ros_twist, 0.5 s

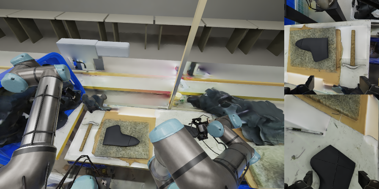R 392 -397 153, 22 44 -87, 91 24 35, 87. L 399 417 391, 0 -33 -95, 0 95 -33, 87. Camera -47 -42 986, 68 3 -73, 6 -100 2

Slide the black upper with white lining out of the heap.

right_twist: {linear: {x: 0.013, y: -0.050, z: -0.008}, angular: {x: -0.07, y: 0.12, z: -0.17}}
right_gripper: {position: 0.087}
left_twist: {linear: {x: 0.000, y: 0.000, z: 0.000}, angular: {x: 0.00, y: 0.00, z: 0.00}}
left_gripper: {position: 0.087}
